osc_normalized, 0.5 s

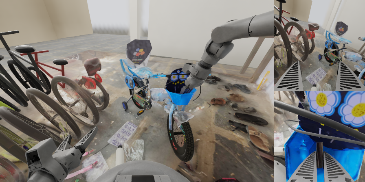R 614 -271 569, 21 17 -96, 46 -89 -6, 20. L 345 263 569, 95 1 -33, 12 -94 32, 119. Base. Camera 40 25 997, 83 0 -56, 0 -100 0

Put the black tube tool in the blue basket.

[0.003, 0.011, -0.023, 0.016, 0.005, 0.002, 0.46, 0.000, 0.000, 0.000, 0.000, 0.000, 0.000, -0.98, 0.000, 0.000, 0.000]
